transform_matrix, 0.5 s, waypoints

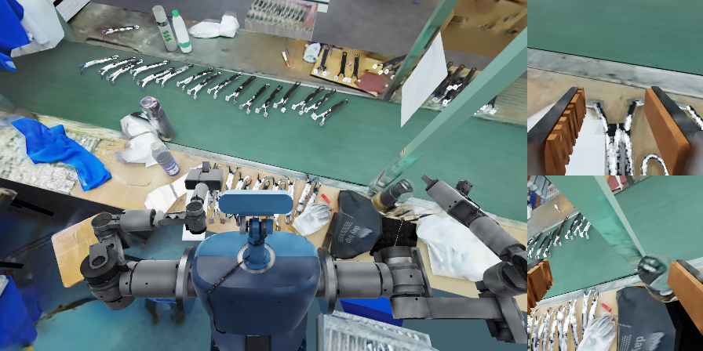R 239 -491 412, 79 0 -62, -34 -84 -42, 68. L 458 210 79, 82 0 -57, -1 -100 -1, 33. Camera -26 -15 1078, 40 0 -92, 0 -100 0
right matrix: 0.516 -0.337 0.788 0.239 -0.542 -0.841 -0.004 -0.491 0.664 -0.424 -0.616 0.412; gripper: 0.068
left matrix: 0.571 -0.009 0.821 0.458 -0.013 -1.000 -0.001 0.210 0.821 -0.010 -0.571 0.079; gripper: 0.033

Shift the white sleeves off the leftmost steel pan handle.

right matrix: 0.515 -0.337 0.788 0.239 -0.542 -0.841 -0.006 -0.491 0.664 -0.424 -0.616 0.412
left matrix: 0.707 0.018 0.707 0.423 0.005 -1.000 0.020 0.209 0.708 -0.011 -0.707 0.049
